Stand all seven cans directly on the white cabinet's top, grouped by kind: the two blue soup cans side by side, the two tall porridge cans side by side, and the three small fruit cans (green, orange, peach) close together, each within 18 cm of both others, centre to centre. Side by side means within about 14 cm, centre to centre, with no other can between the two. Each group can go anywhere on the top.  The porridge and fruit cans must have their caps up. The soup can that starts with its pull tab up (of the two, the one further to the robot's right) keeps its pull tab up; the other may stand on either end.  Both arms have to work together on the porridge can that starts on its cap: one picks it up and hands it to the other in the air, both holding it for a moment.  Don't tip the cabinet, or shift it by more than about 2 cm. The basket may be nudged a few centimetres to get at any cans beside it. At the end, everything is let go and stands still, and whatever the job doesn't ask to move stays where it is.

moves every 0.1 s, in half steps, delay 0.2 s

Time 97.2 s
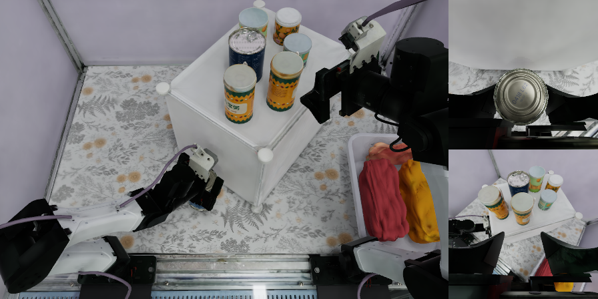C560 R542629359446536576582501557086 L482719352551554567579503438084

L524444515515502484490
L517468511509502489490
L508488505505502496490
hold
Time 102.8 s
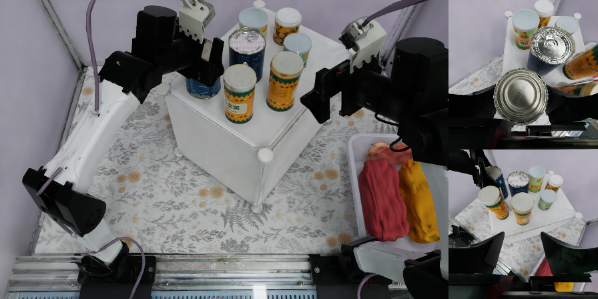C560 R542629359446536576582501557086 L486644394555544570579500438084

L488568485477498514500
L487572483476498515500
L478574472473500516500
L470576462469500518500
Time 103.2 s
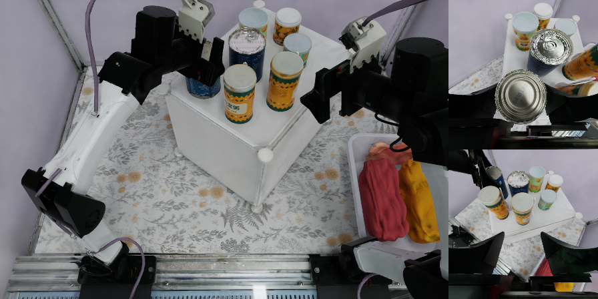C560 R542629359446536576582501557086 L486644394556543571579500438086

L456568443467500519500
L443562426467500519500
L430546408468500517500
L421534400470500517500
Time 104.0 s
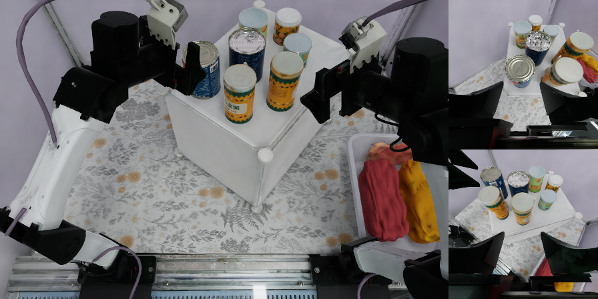C560 R542629359446536576582501557086 L477631380558536573578501437087

L464568463471498515500
L470570476471498515500
L480582490468498517500
L487594499467498519500
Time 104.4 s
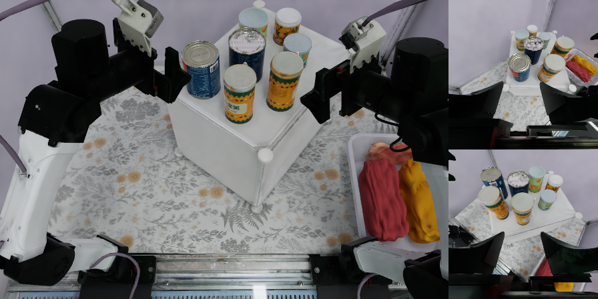C560 R542629359446536576582501557086 L470621369559528576578503438087

L490600505463496521500
L490602508463496521500
L490600508463496521500
L490600508463496521500
L490596508465496521500
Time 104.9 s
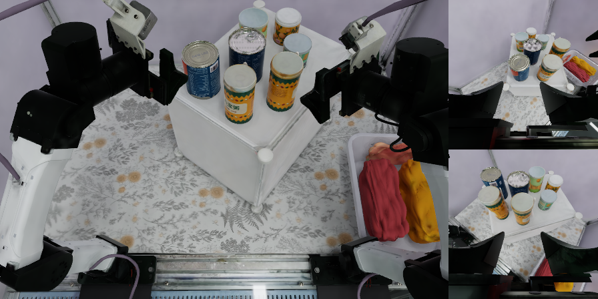C560 R542629359446536576582501557086 L469620367560526576578503437087

L489584502470496517500
L487562494475496513500
L486534489486496508500
L490514489492498505500
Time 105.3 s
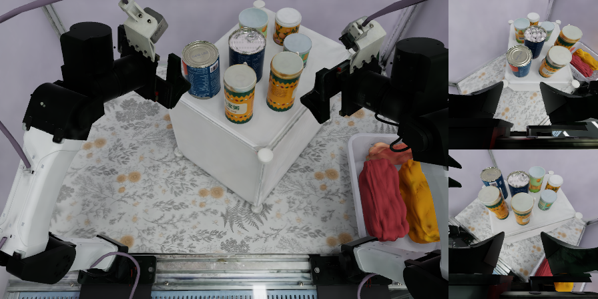C560 R542629359446536576582501557086 L470629369558538572578501437087

L493506493
L496500495
L497494498
L501492498
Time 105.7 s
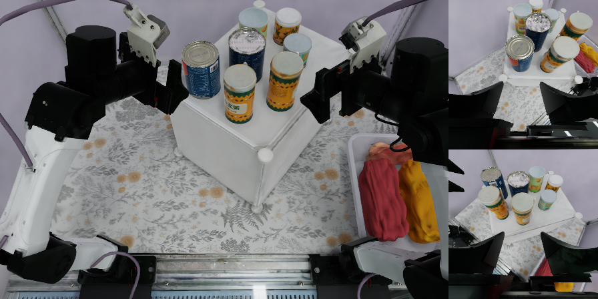C560 R542629359446536576582501557086 L468633368556543571578500438087

L501490498
L501490498
L501490498
L501490498
L501490498
L501490498
L501492498
L501494498
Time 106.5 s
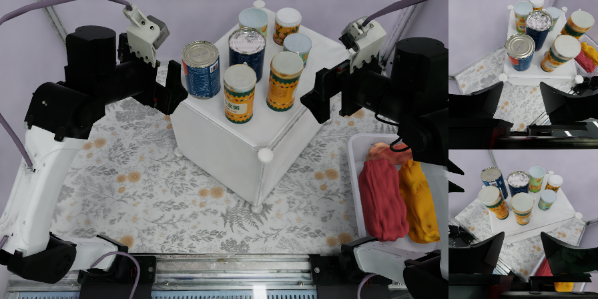C560 R542629359446536576582501557086 L468633368556544571579500438087

L501496498
hold
hold
hold
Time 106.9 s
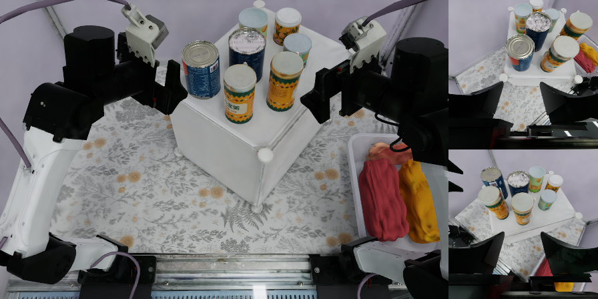C560 R542629359446536576582501557086 L468632368556543571579501438087

hold
hold
hold
hold
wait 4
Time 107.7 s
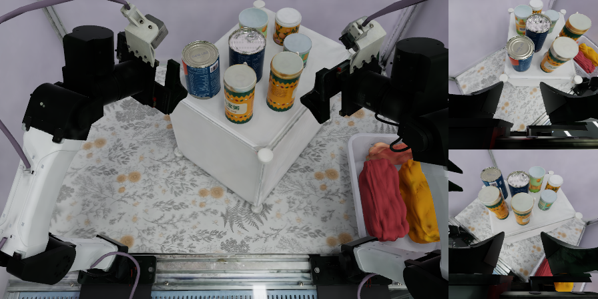C560 R542629359446536576582501557086 L468632368556542571579501438087

hold
hold
hold
hold
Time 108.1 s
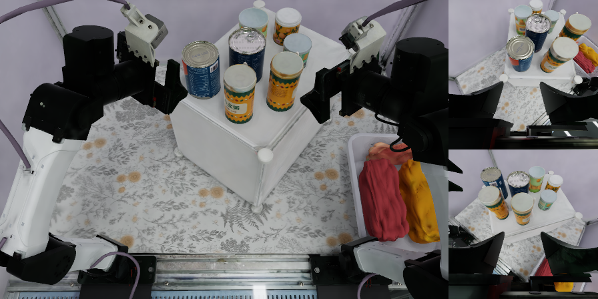C560 R542629359446536576582501557086 L468632368556542571579501438087

done
